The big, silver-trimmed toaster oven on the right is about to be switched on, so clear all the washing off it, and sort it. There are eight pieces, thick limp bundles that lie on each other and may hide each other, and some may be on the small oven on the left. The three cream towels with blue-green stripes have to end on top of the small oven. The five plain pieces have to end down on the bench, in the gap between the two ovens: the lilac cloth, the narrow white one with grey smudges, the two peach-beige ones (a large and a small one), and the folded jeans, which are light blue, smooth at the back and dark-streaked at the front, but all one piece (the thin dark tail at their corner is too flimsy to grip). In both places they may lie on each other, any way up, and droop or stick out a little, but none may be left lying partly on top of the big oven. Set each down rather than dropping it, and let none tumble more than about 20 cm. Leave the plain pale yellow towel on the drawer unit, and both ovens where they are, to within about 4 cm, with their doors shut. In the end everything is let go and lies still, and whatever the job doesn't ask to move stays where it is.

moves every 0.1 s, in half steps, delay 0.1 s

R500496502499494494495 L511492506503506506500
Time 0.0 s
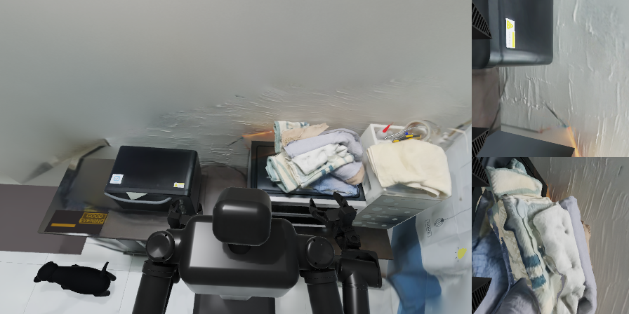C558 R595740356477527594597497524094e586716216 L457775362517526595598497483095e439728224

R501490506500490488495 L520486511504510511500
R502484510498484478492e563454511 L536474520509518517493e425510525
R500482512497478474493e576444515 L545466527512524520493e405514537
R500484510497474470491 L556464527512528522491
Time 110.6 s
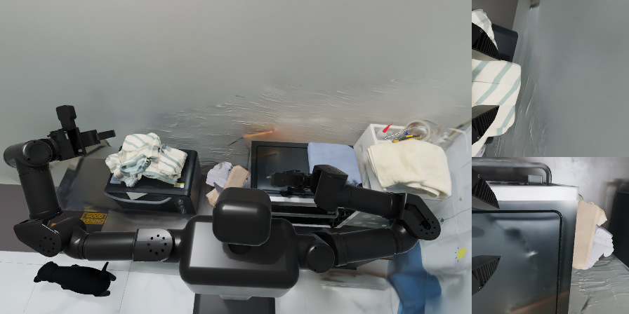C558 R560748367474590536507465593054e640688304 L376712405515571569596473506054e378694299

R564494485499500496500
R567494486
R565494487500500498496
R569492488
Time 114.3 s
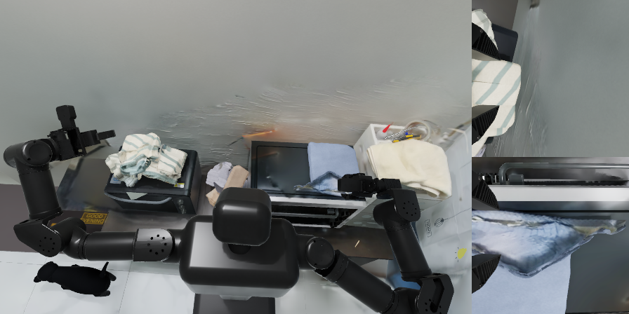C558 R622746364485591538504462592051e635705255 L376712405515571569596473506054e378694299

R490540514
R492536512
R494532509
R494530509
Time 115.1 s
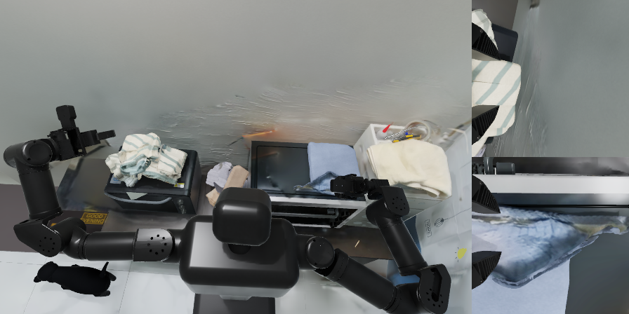C558 R620755368485591539504461592044e637704258 L376712405515571569596473506054e378694299

R498500498498500500460
R498496498498500500460
R498492498
R498492498498498500460
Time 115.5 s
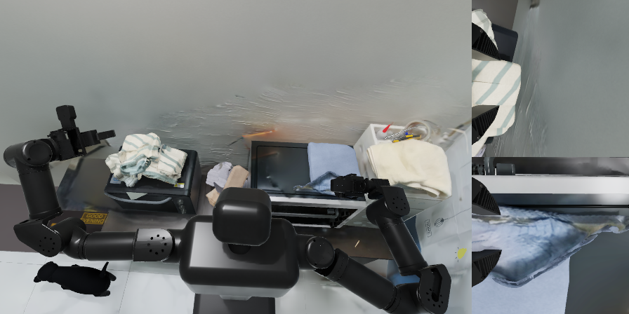C558 R620754368485591538504462592039e637704258 L376712405515571569596473506054e378694299

R498478500498498500464
R499464504500500500466
R500446514504500501471
R497436519504498501486
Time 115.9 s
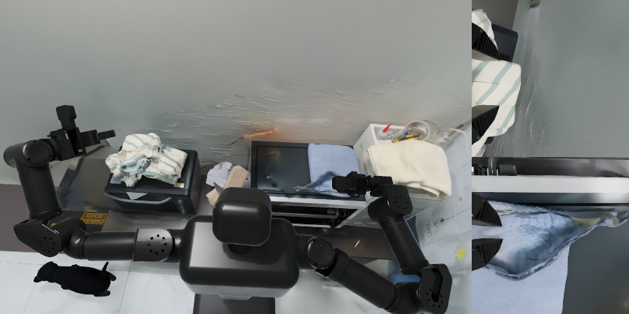C558 R620749368484591538504462593012e637704259 L376712405515571569596473506054e378694299

R501424528507496503491
R500418535509494503491
R500418535511496502491
R498418535509496503491
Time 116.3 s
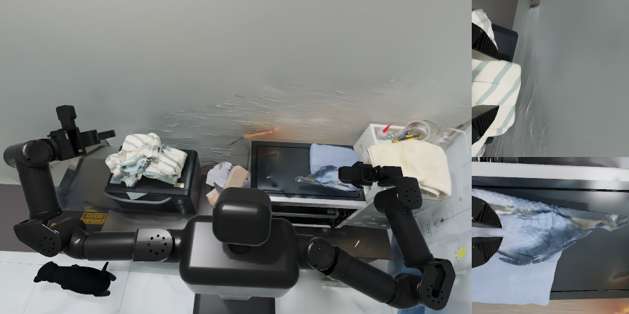C558 R620735373481589541503459591009e639703265 L376712405515571569596473506054e378694299

R496418537509496503491
R495418540511496502491
R495420540511494504491
R493420542511494504491
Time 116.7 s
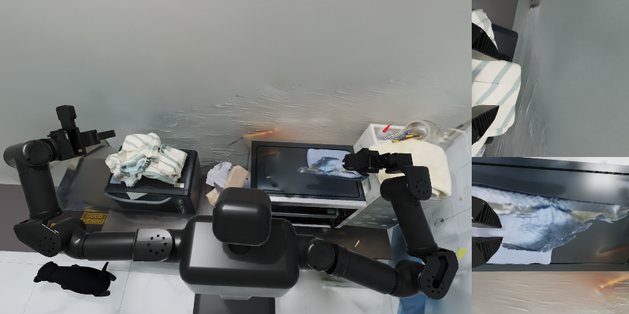C558 R619717381477586546500453588009e642700274 L376712405515571569596473506054e378694299

R492420544511494504491
R488422545513494506491
R488422545513494506491
R488422547513494506491
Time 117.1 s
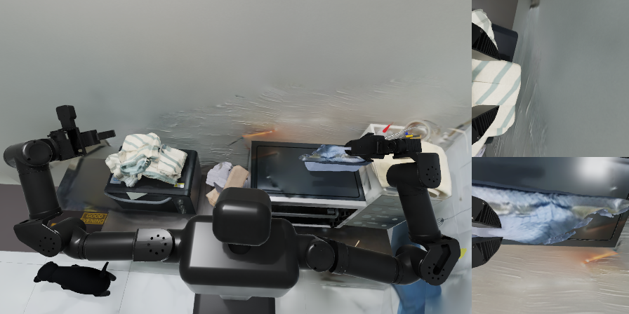C558 R617704388473582550499448585009e643696283 L376712405515571569596473506054e378694299

R488424545513494506491
R489428543511494504491
R492454526507496503491
R495482509
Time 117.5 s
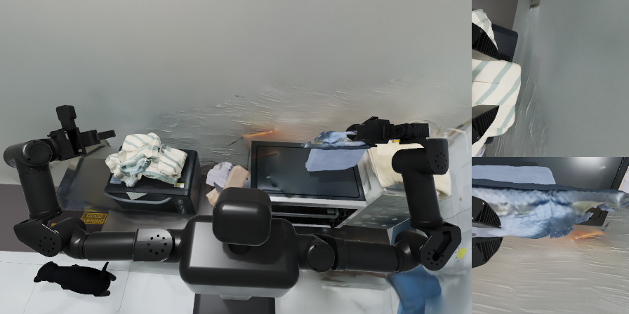C558 R615691397468578554498442581009e643692291 L376712405515571569596473506054e378694299

R498494500
R498494500
R498494500
R498494500
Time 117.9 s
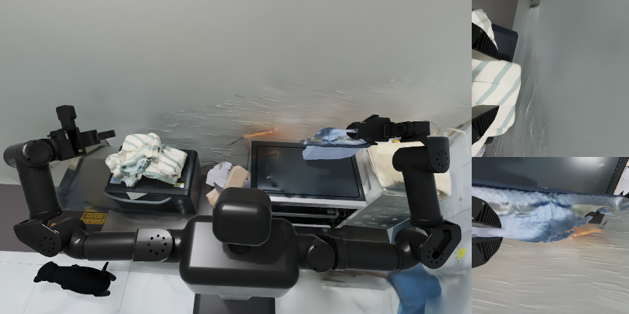C558 R615690397467577555498442581009e643691292 L376712405515571569596473506054e378694299

R498496500
hold
hold
hold
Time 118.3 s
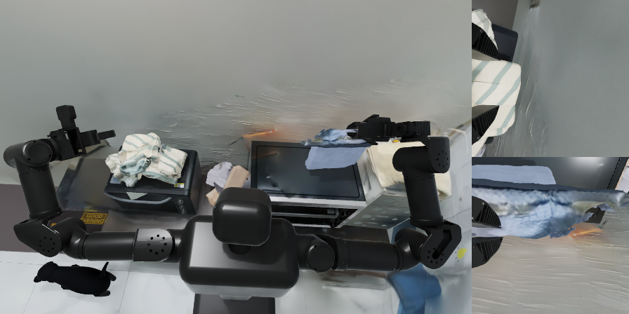C558 R615690397467577555498441581009e643691292 L376712405515571569596473506054e378694299

hold
hold
hold
hold
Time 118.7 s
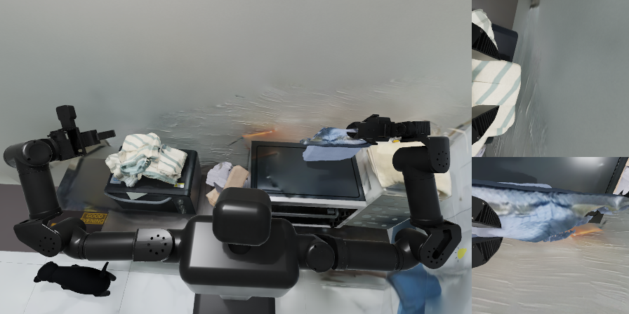C558 R615689397467577555498441581009e643691292 L376712405515571569596473506054e378694299

hold
hold
hold
hold
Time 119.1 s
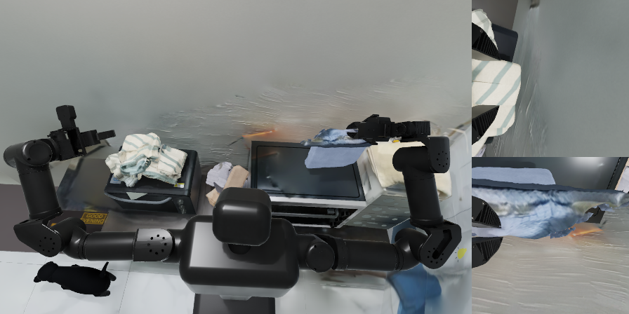C558 R615689397467577555498441581009e643691292 L376712405515571569596473506054e378694299

hold
hold
hold
hold
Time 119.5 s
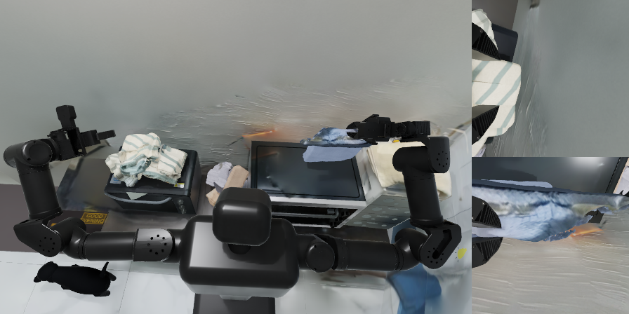C558 R615689397467577555498441581009e643691292 L376712405515571569596473506054e378694299

hold
hold
hold
hold
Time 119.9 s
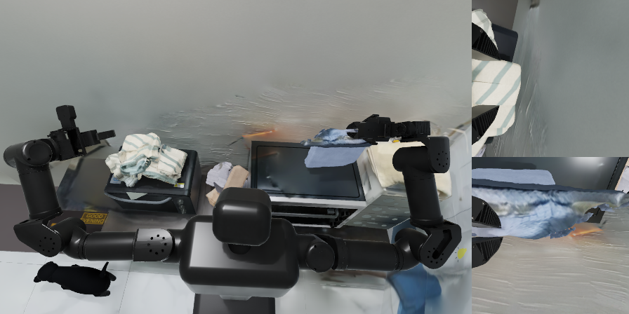C558 R615689397467577555498441581009e643691292 L376712405515571569596473506054e378694299

hold
hold
hold
hold
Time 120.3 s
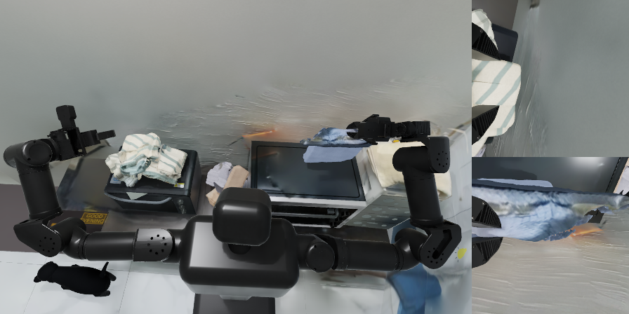C558 R615689397467577555498441581009e643691292 L376712405515571569596473506054e378694299

hold
hold
hold
hold
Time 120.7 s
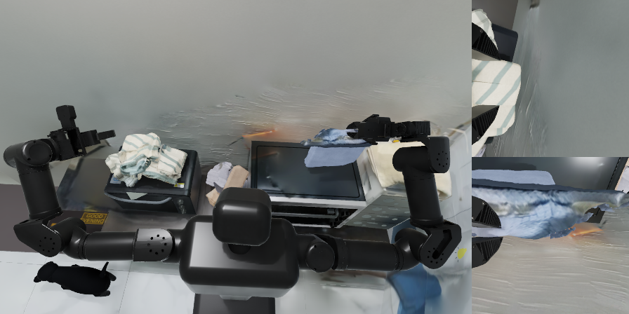C558 R615689397467577555498441581009e643691292 L376712405515571569596473506054e378694299

hold
hold
hold
hold
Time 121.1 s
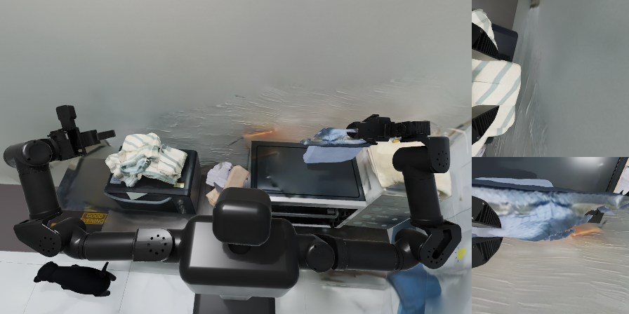C558 R615689397467577555498441581009e643691292 L376712405515571569596473506054e378694299

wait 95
R492500501502498500491
R484500501502496500491
R473502499500492500491
R467502500502490498491
R458504501502486498491
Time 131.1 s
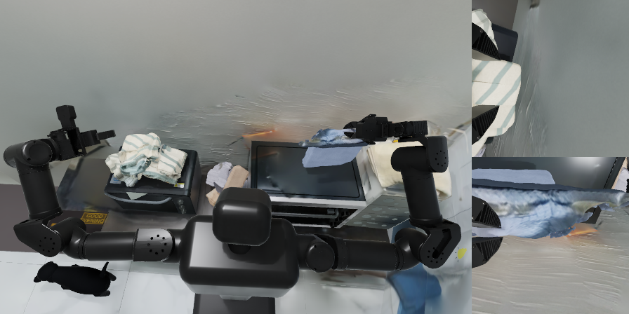C558 R611689397465576555495440580009e642691293 L376712405515571569596473506054e378694299

R450506503502484500491
R442506504502482500491
R435506501502480498491
R429506502504480497491
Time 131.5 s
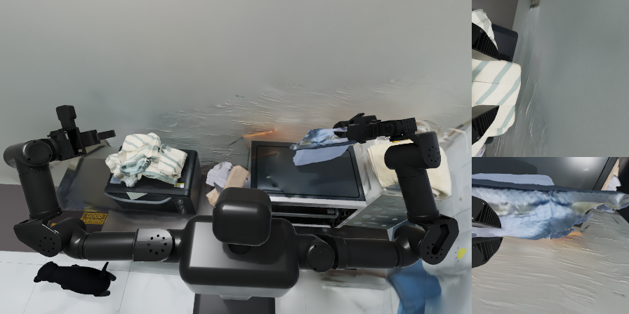C558 R600689398460575552485438577009e642690295 L376712405515571569596473506054e378694299

R427506503504478497491
R429508500502478498491
R429506502502478500491
R429506502504478499491
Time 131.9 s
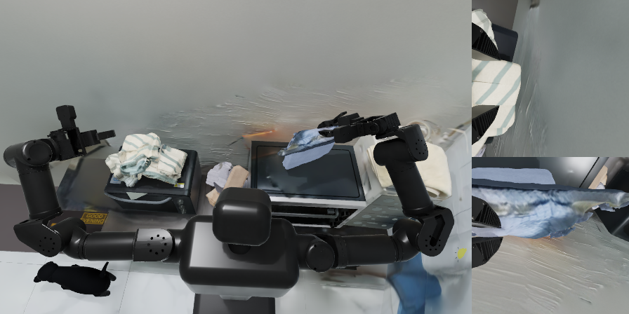C558 R585689398453574547472436572009e641688300 L376712405515571569596473506054e378694299

R431506502504480497491
R431508500502480498491
R427506501502478498491
R431508502502478498491
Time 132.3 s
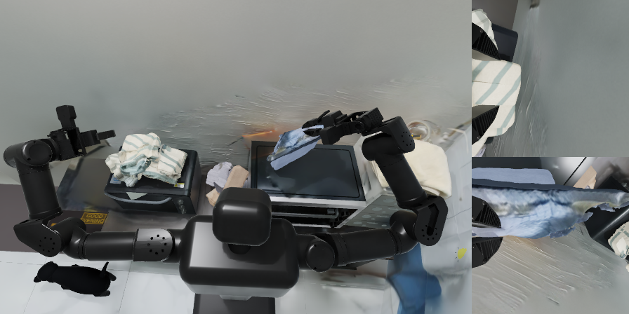C558 R571689398447574542461435565009e640686307 L376712405515571569596473506054e378694299

R432506504502478500491
R432506504502480500491
R432506504502480500491
R432508504502480500491
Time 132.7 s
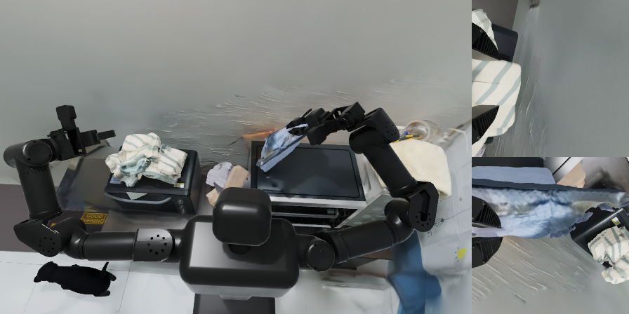C558 R556690399442573535450434556009e636683315 L376712405515571569596473506054e378694299

R432510506502482500491
R432510506502482500491
R432510506502482500491
R432510508500482500491
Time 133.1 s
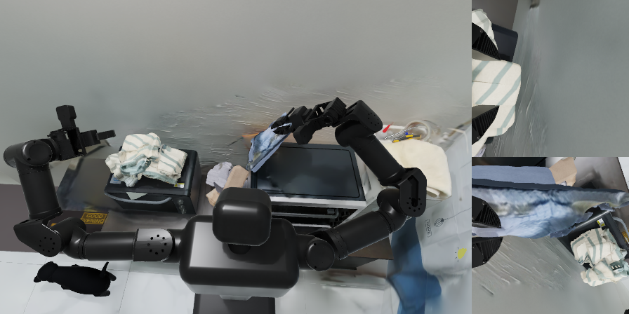C558 R540691400437573527442432546009e631681325 L376712405515571569596473506054e378694299

R434512508500484500491
R434512508500486500491
R432512508500484500491
R433512510500484500491
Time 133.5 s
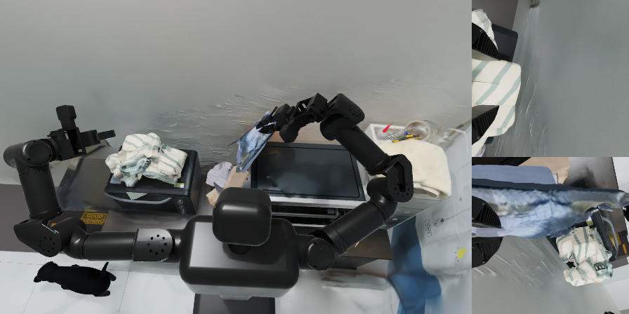C558 R527692401434573521437432539009e624679334 L376712405515571569596473506054e378694299

R433514512500486500491
R433514510500486500491e454488541
R435516510498486502491e454490539
R435512511498486502491
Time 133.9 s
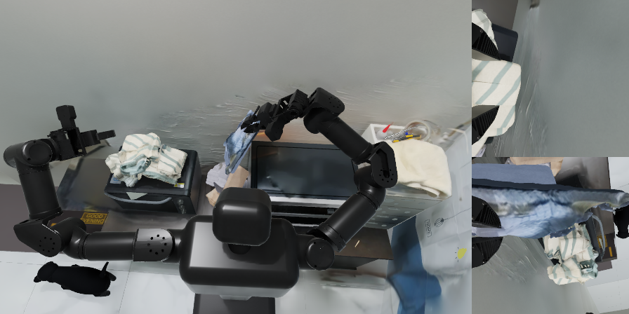C558 R513695402432572514434432531010e615678343 L376712405515571569596473506054e378694299

R433512512500486500491
R433516512500488500491
R435516511498488500491
R435520511498486500491
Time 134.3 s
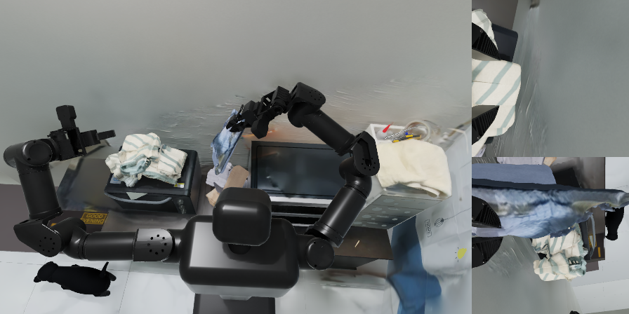C558 R497697404431572506431431523010e602678352 L376712405515571569596473506054e378694299

R435520511500488500491
R441530512500490500491
R445540512498490498491
R449546511498490498491
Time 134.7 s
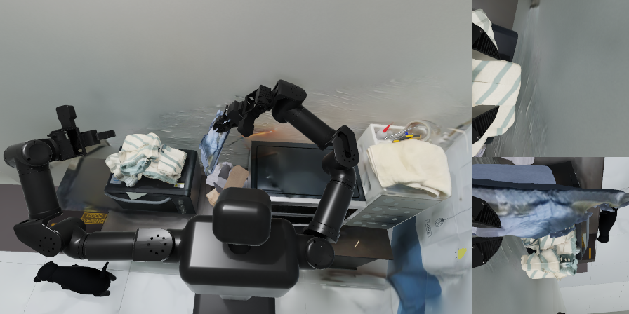C558 R485702406431572500429432516010e590680357 L376712405515571569596473506054e378694299

R459554511497492496491
R468562512497494494491
R471566509497496494491
R481568505497498494491
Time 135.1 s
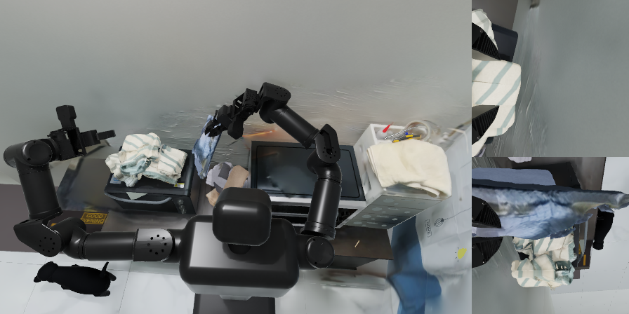C558 R477712408433574496426434513010e579684361 L376712405515571569596473506054e378694299

R489572506497500492491
R493574505497500492491
R491574504497498492491
R492576503499500492491
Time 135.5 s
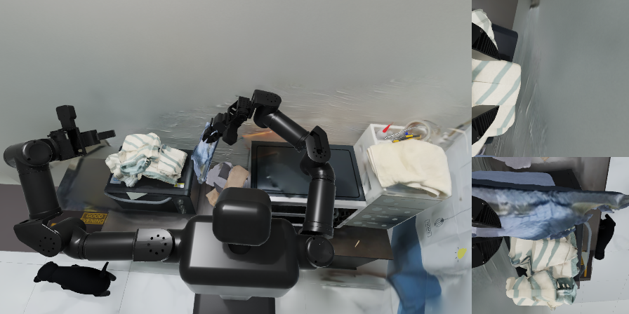C558 R474728409438578494422439512010e574690363 L376712405515571569596473506054e378694299

R492574503499500494491
R494574501497500492491
R494574501497500492491
R494572503497500492491
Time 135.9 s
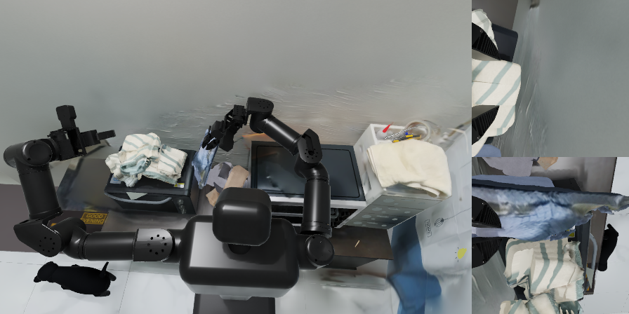C558 R472743409442581493419443513010e570695363 L376712405515571569596473506054e378694299

R504574501496500491491
R514576500498502488491
R516562499498502490491
R533550494498502488491
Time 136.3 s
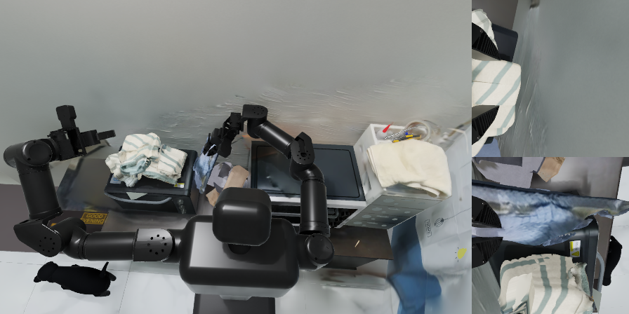C558 R473755410447584493416448513010e567699363 L376712405515571569596473506054e378694299

R555550492497504484491
R550544493497504484491
R550542493498504486491
R557542490498506486491
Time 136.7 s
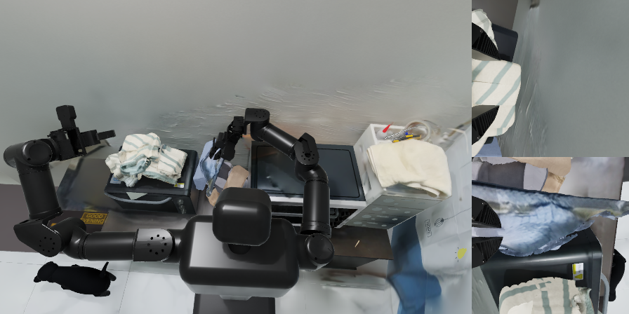C558 R481761409453588493412455516009e572699363 L376712405515571569596473506054e378694299

R547532492498504488491
R543530492500502490491
R543532492500502490491
R546532494498504490491
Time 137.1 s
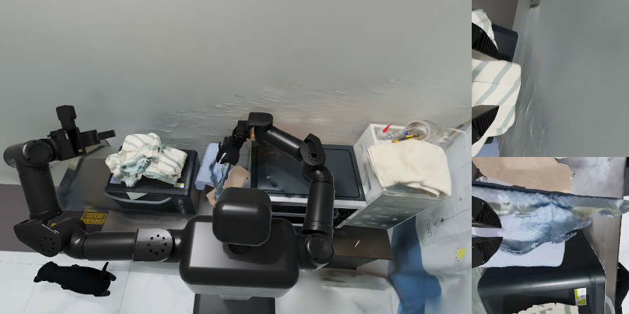C558 R489767407460591493409461517009e578700362 L376712405515571569596473506054e378694299

R528520497499502494491
R526518497499502494491
R526520497499502494491
R526522497
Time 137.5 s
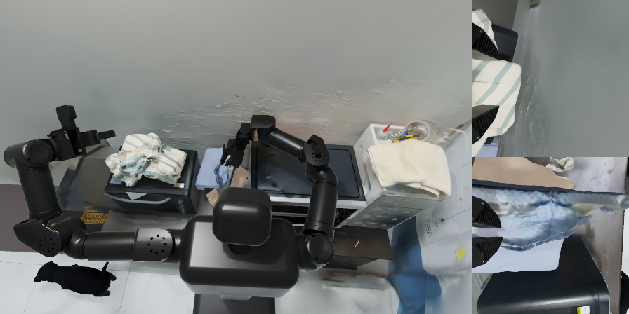C558 R495771406463593493408465518009e581700362 L376712405515571569596473506054e378694299

R522518498499502496491
R520516498
R518514499499502496491
R516514499
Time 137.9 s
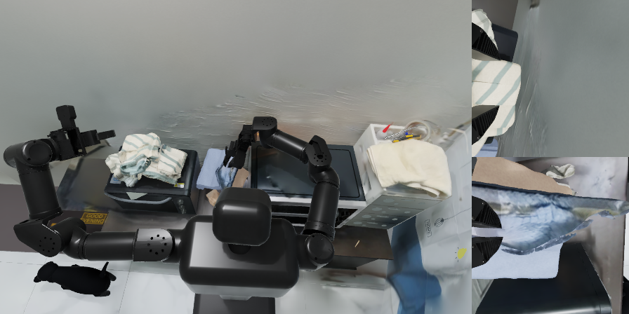C558 R498773405465593493408467519009e583700361 L376712405515571569596473506054e378694299

R516514499499502496491
R516514499
R514510500
R510508500500502498540
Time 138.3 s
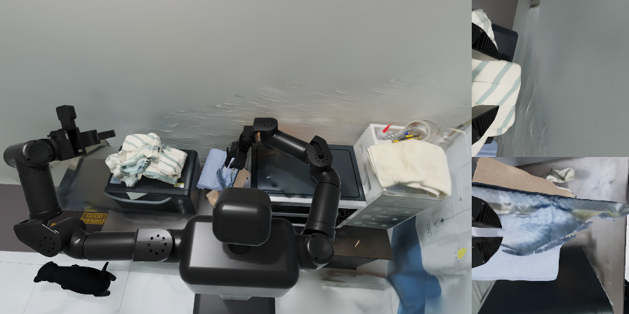C558 R500775405466594493407468519009e584701361 L376712405515571569596473506054e378694299

R506506501500502498540
R506506499500502498539e504512499
R506506499500500498521e504512499
R504506497498500500510
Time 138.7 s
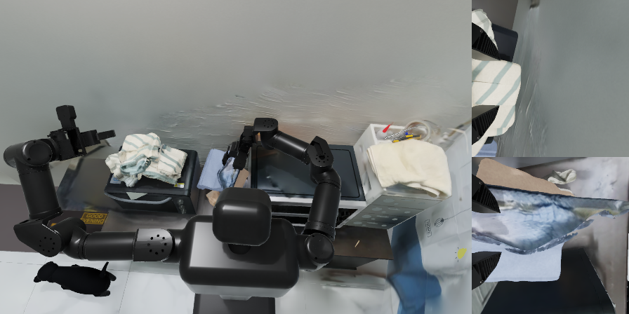C558 R500775405467594494407469519048e585701361 L376712405515571569596473506054e378694299

R504502501
hold
hold
hold
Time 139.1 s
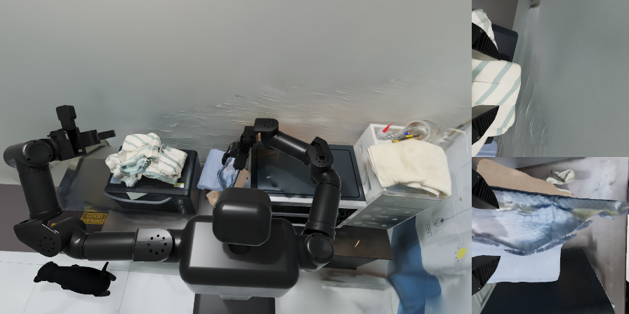C558 R500775405467594494407469520054e585702361 L376712405515571569596473506054e378694299

hold
hold
hold
R504478499
R510458498
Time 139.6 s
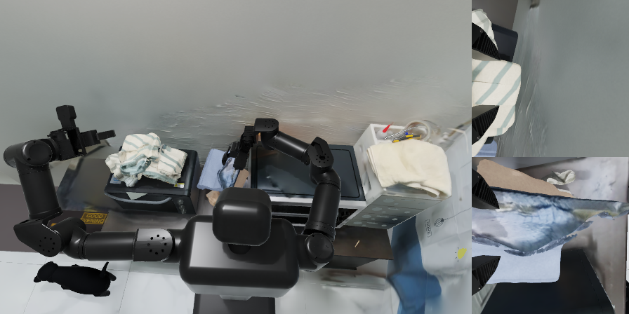C558 R501775405467594493407469520055e586701361 L376712405515571569596473506054e378694299

R509438503
R509432503
R505416503
R502404502
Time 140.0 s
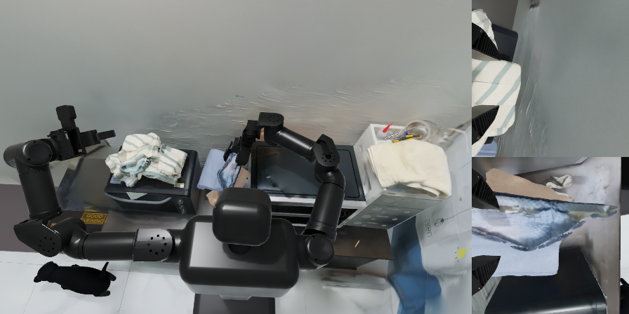C558 R503763405467594493407469520055e588696360 L376712405515571569596473506054e378694299

R498398502
R496402503
R497442505
R497480505
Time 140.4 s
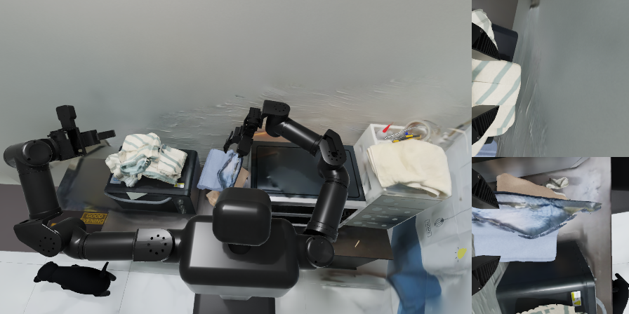C558 R503745405467594493407469520055e589689360 L376712405515571569596473506054e378694299

hold
hold
hold
hold
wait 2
